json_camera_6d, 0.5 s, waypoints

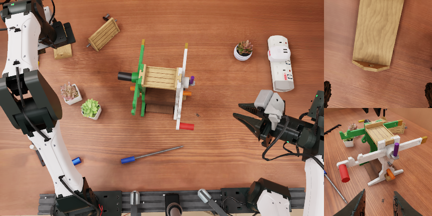R 193 9 669, -77 -33 54, 52 -82 24, 26. L -345 -207 898, -3 9 100, 94 -33 6, 89. Camera 880, -1 -30 -95
{"right": {"position": [0.193, 0.009, 0.669], "rotation": [-0.365, -0.470, -0.804, 0.522, -0.818, 0.242], "gripper": 0.026}, "left": {"position": [-0.345, -0.207, 0.898], "rotation": [-0.336, -0.938, 0.080, 0.941, -0.332, 0.059], "gripper": 0.089}}

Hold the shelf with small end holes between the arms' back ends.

{"right": {"position": [0.193, 0.009, 0.669], "rotation": [-0.365, -0.469, -0.804, 0.522, -0.818, 0.241], "gripper": 0.026}, "left": {"position": [-0.359, -0.199, 0.951], "rotation": [-0.205, -0.974, 0.099, 0.978, -0.201, 0.049], "gripper": 0.090}}
